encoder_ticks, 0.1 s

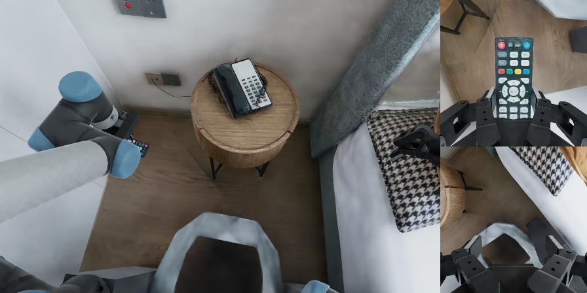R joints -204 -117 115 -88 -90 17, 329 -346 910, 1 0 -100, -65 -76 -1, 85. L joints -198 -78 128 -141 -90 87, 459 347 628, 0 0 -100, -97 26 0, 45. Camera 152 6 1343, 41 4 -91, 10 -100 0
-268,716,3357,1042,1025,2239,85,-199,1162,3509,448,1026,3043,45

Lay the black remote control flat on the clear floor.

-268,716,3357,1042,1025,2239,85,-205,1255,3465,400,1026,3041,5
